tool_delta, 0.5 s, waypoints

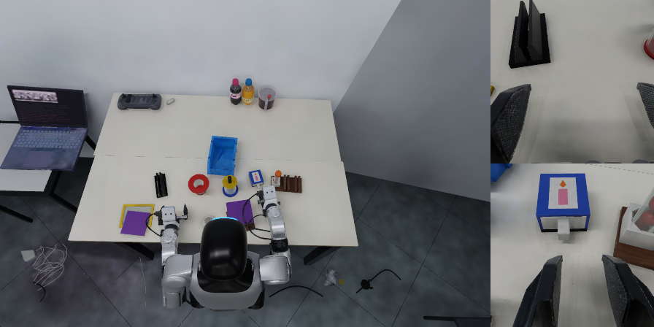R 113 1088 444, -17 55 81, 98 -3 22, 32. L -273 1094 379, -10 37 92, 100 2 10, 83. Camera 1129, 2 88 48, 100 -2 0

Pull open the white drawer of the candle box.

R509487509505496501500
